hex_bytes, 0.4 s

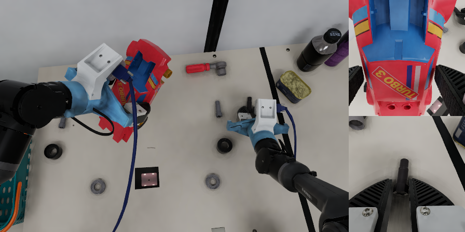R 228 705 266, 4 64 76, 100 1 -6, 21. L -112 495 230, 39 81 44, 76 -2 -65, 93. Camera 723, -1 94 33, 100 1 0

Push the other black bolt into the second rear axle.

8627EC7B98168067F3EFE8008008008008008006F4
